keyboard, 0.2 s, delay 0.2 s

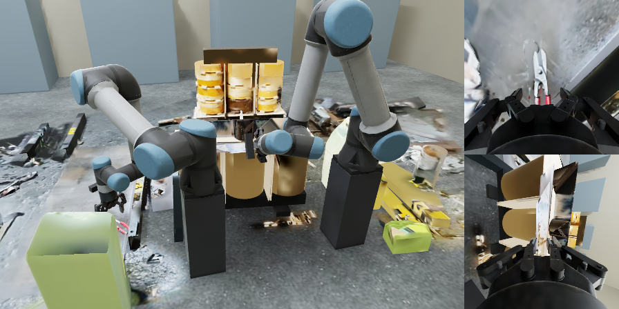R 101 599 1164, -17 50 85, -10 -87 48, 24. L -549 982 1198, 0 100 0, 64 0 77, 85. Camera 653, 0 48 88, 100 0 0

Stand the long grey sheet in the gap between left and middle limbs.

R> a5 f9 w5 i3 j1
